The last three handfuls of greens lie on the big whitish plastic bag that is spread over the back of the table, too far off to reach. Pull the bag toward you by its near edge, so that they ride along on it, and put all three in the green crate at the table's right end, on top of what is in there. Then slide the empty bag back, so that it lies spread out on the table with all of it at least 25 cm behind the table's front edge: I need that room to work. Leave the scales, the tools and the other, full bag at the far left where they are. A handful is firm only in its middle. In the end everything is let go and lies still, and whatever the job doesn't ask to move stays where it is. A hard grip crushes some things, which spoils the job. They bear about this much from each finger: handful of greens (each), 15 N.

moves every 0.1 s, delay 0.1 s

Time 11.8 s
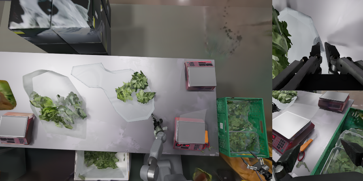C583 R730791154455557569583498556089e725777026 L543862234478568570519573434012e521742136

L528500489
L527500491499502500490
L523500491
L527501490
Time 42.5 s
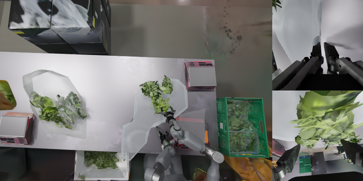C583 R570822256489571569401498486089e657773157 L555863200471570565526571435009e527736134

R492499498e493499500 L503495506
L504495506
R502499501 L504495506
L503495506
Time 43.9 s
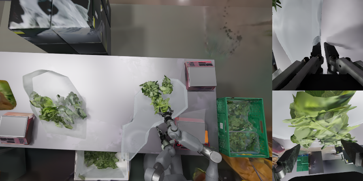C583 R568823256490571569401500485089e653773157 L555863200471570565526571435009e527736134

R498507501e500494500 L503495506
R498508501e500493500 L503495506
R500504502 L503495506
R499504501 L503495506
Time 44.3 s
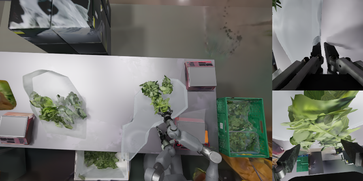C583 R568825256490571569401500485089e653773157 L555863200471570565526571435009e527736134

R498505501 L503495506
R498507501 L504495506
R499507501 L503495506
R498507501 L503495506
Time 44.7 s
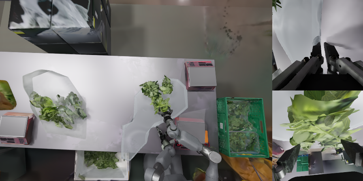C583 R568827257490571569401500485089e653773157 L555863200471570565526571435009e527736134

R498507501 L503495506
R498508501e499498500 L503495506
R499507501e500497500 L503495506
R499505502 L503495506
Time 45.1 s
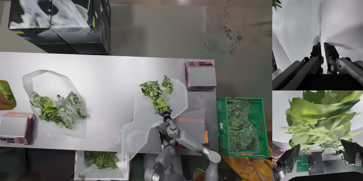C583 R568829257490571569401500485089e652773157 L555863200471570565526571435009e527736134

R498504501 L503495506
R498506501 L503495506
R498506501 L503495506
R499507501 L503495506
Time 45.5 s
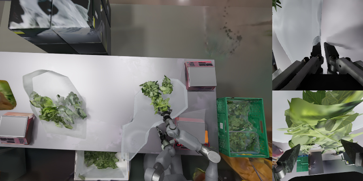C583 R567831258490571569401500485089e652773157 L555863200471570565526571435009e527736134

R498507501 L503495506
R498508501 L503495506
R498507501 L503495506
R499506501 L503495506
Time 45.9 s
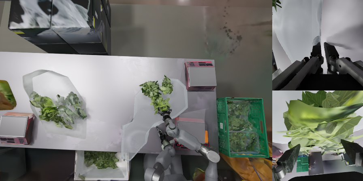C583 R567833258490571569401500485089e651774157 L555863200471570565526571435009e527736134

R499507500 L503495506
R498507500501499500500 L503495506
R498507500 L503495506
R499508499 L503495506
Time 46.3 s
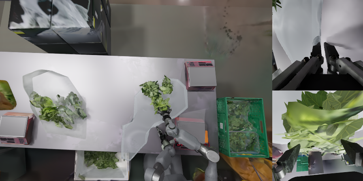C583 R567834259489571570401500485089e651775157 L555863200471570565526571435009e527736134

R499507500 L503495506
R499508500 L503495506
R499507500 L503495506
R499507500 L503495506
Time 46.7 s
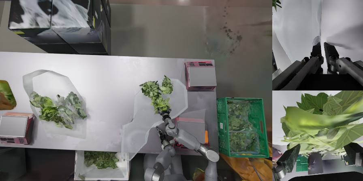C583 R567837259489571570401500485089e651776157 L555863200471570565526571435009e527736134

R499507500 L503495506
R499507499 L503495506
R499507499 L503495506
R498507499 L503495506
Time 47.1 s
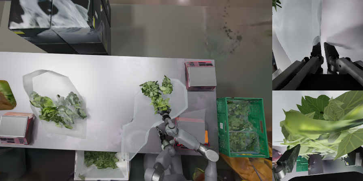C583 R567838259489571570401500485089e651777157 L555863200471570565526571435009e527736134

R498507499 L503495506
R498508499 L503495506
R499507500 L503495506
R499507500 L503495506
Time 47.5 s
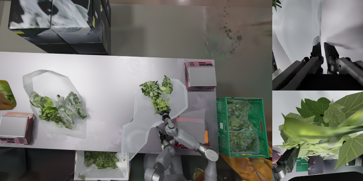C583 R567841259489571570401500484089e651778157 L555863200471570565526571435009e527736134

R499507500 L503495506
R499507499 L503495506
R499507499 L503495506
R500508499 L503495506
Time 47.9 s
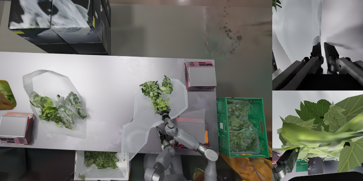C583 R567842259489570570401500485089e651779157 L555863200471570565526571435009e527736134

R500510499 L503495506
R500511499 L503495506
R500512498 L503495506
R500513498 L503495506
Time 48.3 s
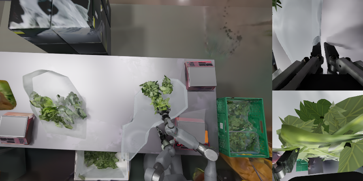C583 R567842259489570571401500485089e651779157 L555863200471570565526571435009e527736134

R500513498 L503495506
R500514497 L503495506
R500514497 L503495506
R499513497 L503495506
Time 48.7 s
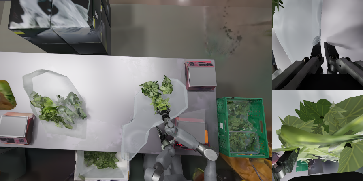C583 R567844260489570571401500485089e651780157 L555863200471570565526571435009e527736134

R500500500500500500500 L503495506
L503495506
L503495506
L503495506
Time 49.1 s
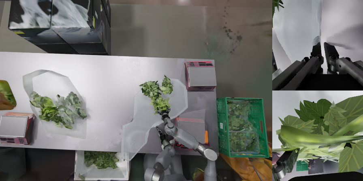C583 R567844260489570571401500485089e651780157 L555862200471570565526571435009e527736134

L503495506
R500502500500500500494 L503495506
R500503500500500500494 L503495506
R500504500500500500494 L503495506
R500504500500500500504 L503495506
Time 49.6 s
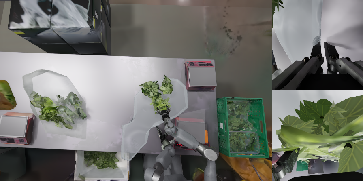C583 R567844260489569571401500485089e652780157 L555862200471570565526571435009e527736134

R502503500499500503500 L503495506
R503501500499500506500 L503495506
R506500500498500509500 L503495506
R508499499498500511500 L503495506
R510498499497500514500 L503495506
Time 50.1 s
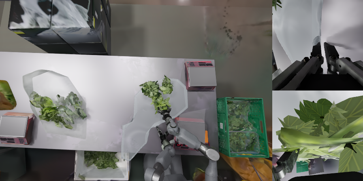C583 R569843261481569570402489485089e658781157 L555862200471570565526571435009e527736134

R510498499497500515500 L503495506
R512498500497500516500 L503495506
R512499499497500516500e532504492 L503495506
R514499500495499518500e531503491 L503495506
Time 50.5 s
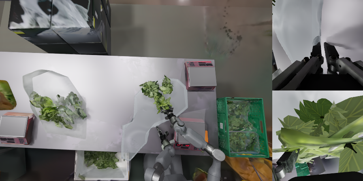C583 R573841261466565568407466486089e670784154 L555862200471570565526571435009e527736134

R514500501494498518500 L503495506
R515501503493498518500 L503495506
R516502504493499518500 L503495506
R516503504493500518500 L503495506
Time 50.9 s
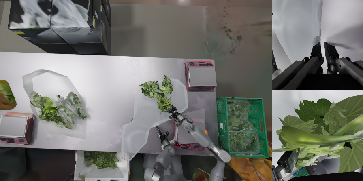C583 R579840263448560561419442488088e680786151 L555862200471570565526571435009e527736134

R516504505493500518500e515505493 L503495506
R516506505493500519500e511503494 L503495506
R517508506493499517500 L503495506
R518509507492500517500 L503495506
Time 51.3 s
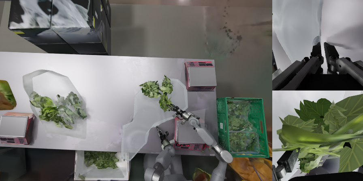C583 R583841264432549554438422493088e686790149 L555862200471570565526571435009e527736134

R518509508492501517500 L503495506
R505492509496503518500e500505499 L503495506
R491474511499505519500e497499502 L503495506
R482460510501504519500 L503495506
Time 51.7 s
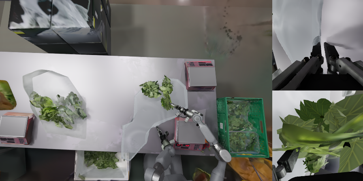C583 R585839267423534554460408502088e686794148 L555862200471570565526571435009e527736134

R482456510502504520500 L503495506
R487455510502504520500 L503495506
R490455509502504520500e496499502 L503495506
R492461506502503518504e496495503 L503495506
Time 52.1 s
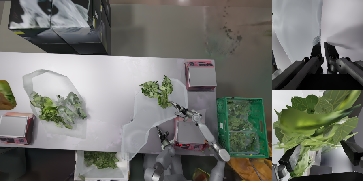C583 R580820271420510559489401502084e685795148 L555862200471570565526571435009e527736134

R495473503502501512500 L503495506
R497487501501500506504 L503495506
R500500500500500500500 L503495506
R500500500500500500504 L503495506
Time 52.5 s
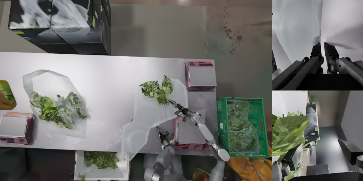C583 R578814272420501560499400500078e684794149 L555862200471570565526571435009e527736134

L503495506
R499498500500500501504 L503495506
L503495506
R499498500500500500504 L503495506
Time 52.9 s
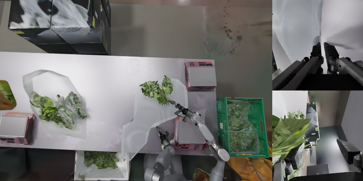C583 R578815272420501560499400501072e684794149 L555862200471570565526571435009e527736134

R499498500 L503495506
R499498500500500500504 L503495506
R499498500 L503495506
R499498500500500500504 L503495506
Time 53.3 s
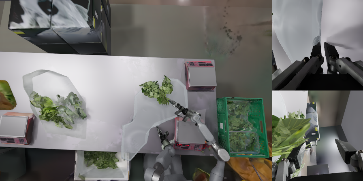C583 R578815272420501560499400501066e684794149 L555862200471570565526571435009e527736134

L503495506
R500499500500500500504 L503495506
L503495506
R500500500500500500504 L503495506
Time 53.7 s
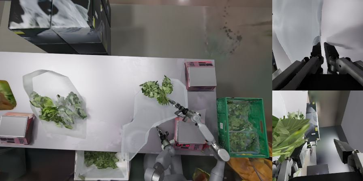C583 R578814272420501560499400501060e684794149 L555862200471570565526571435009e527736134

L503495506
R500500500500500500504 L503495506
L503495506
R500500500500500500504 L503495506
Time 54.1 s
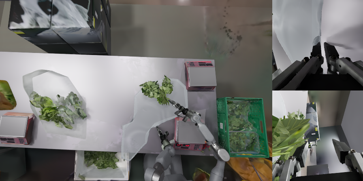C583 R578814272420501560499400501054e684794149 L555862200471570565526571435009e527736134

L503495506
L503495506
L503495506
R500500500500500500514 L503495506
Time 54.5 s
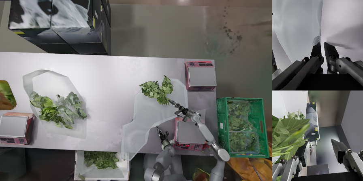C583 R578814272420501560499400501050e684794149 L555862200471570565526571435009e527736134

L503495506
R500500500500500500496 L503495506
R500500500500500500489 L503495506
R500500500500500500490 L503495506
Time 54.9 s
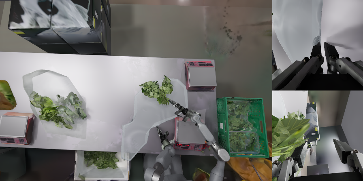C583 R578814272420501560499400501053e684794149 L555862200471570565526571435009e527736134

L503495506
L503495506
L503495506
L492495510
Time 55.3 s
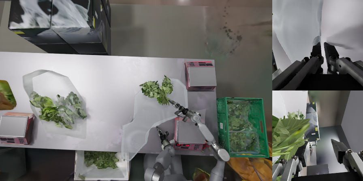C583 R578814272420501560499400501051e684794149 L555862200471570565526571435009e526736134

L482494515
L470494519
L462493520503498501491
L458494519502498501491e488492492
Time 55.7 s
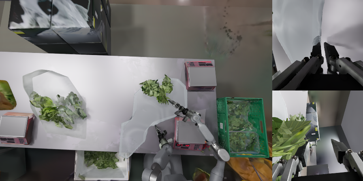C583 R578814272420501560499400501051e684794149 L548861206474569567526572436009e522735132

L457497515e490491491
L453497514501498502491
L451498513501497502491
L451499511500497502491
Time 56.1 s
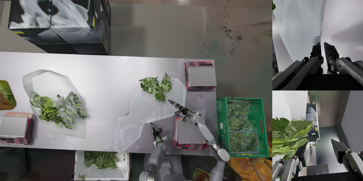C583 R578814272420501560499400501051e684794149 L535860212475568569525573437009e516733129

L451499510500498502491
L456498511
L455497511501499501491
L454497509
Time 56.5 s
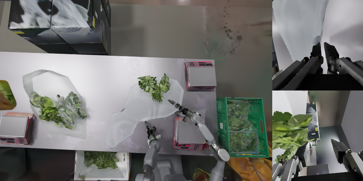C583 R578814272420501560499400501051e684794149 L520861215475568569524573436009e510733125

L453497506500499501491
L453497502500500501491
L452497500500501501491
L453498494500501501491
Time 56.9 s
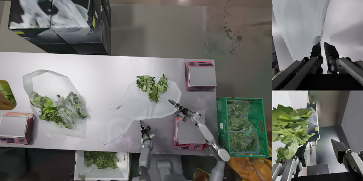C583 R578814272420501560499400501051e684794149 L506861216478568570522573435010e504732121

L454498490501501501491
L458499482500501501491
L461500476500502501491
L468499472500502501491
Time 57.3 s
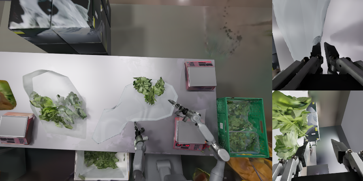C583 R578814272420501560499400501051e684794149 L492860210481568571518574435010e497730114

L471500468500502501491
L477500466500503501491
L479501464499502501491
L482501463499502500491e484494475
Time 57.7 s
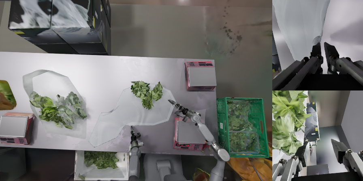C583 R578814272420501560499400501051e684794149 L484861198485568572514574434010e491727106

L484500463500502500491e483495474
L484500462500501500491
L486501462500501500491
L486501462500501501491
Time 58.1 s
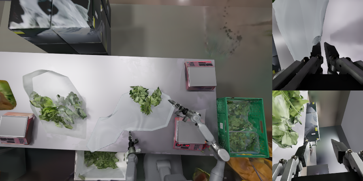C583 R578814272420501560499400501051e684794149 L480860184488567573511574434010e487725098

L485502461499501501491
L485501462499501500491
L484501464500501500491
L487501476e494498486
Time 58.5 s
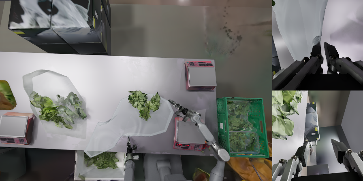C583 R578814272420501560499400501051e684794149 L477860170491567574508574433009e485723092

L487501480e495498488
L487499482
L486501479
L488501484
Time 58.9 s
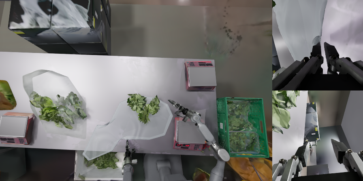C583 R578814272420501560499400501051e684794149 L474861163491567574508574433009e484722088

L489500488
L490500490500500501491
L491501490
L491500491
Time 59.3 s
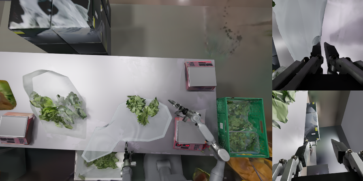C583 R578814272420501560499400501051e684794149 L472861159492567573507574433009e484722087

L491500492
L491500492
L492500492
L493500495
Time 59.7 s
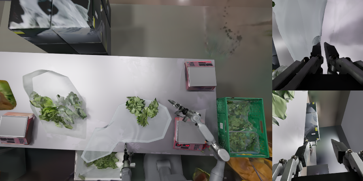C583 R578814272420501560499400501051e684794149 L470861156492567574507574433009e484721087

L495500497
L495500499
L495500499
L495500499
L495500499
L496499499
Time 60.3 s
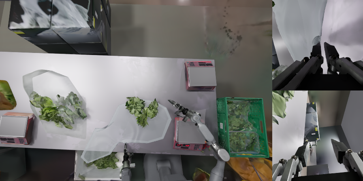C583 R578814272420501560499400501051e684794149 L470861155491567573507574433009e484721086

L497499500
L498499500
L498500500
hold
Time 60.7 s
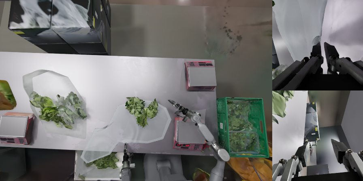C583 R578814272420501560499400501051e684794149 L469861155491567573507574433009e484721086

hold
hold
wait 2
R494502489498501499504
R488504478495502498500
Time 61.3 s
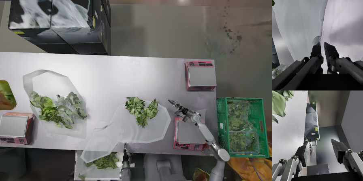C583 R578815271421502561499400502051e685793148 L469861155491567573507574433009e484721086

R481504467494501498512
R480503464494501498510e517481494
R480503464493502497507e514478496
R480506464494501496511
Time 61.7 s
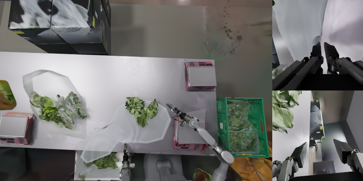C583 R572817259424511564495401512062e691790146 L469861155491567573507574433009e484721086

R479505463494501497509
R480507464493502497507
R487503476496501498500e502485500
R487503476495500498510e500483501
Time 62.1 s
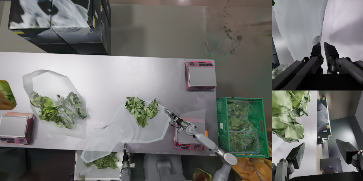C583 R565819247426519564493402520070e694785145 L469861155491567573507574433009e484721086

R487507474494502496510
R479507465493502496508
R478509465492502497510
R477510465492502497508
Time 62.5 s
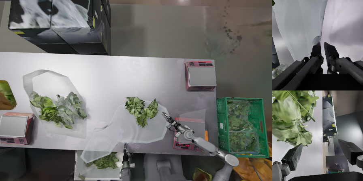C583 R560823236431529566489405530082e693781146 L469861155491567573507574433009e484721086

R477509466493502497506
R476511467494501498500
R476514468495501498500
R477517470495501498500e483496509
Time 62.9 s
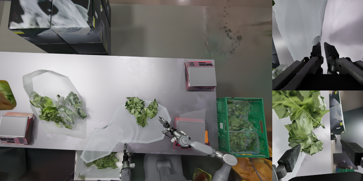C583 R553827225435538566487409539087e688781148 L469861155491567573507574433009e484721086

R477520471494501498500e480495509
R481519477495501497500
R484517481496501498500
R487514485497501499500
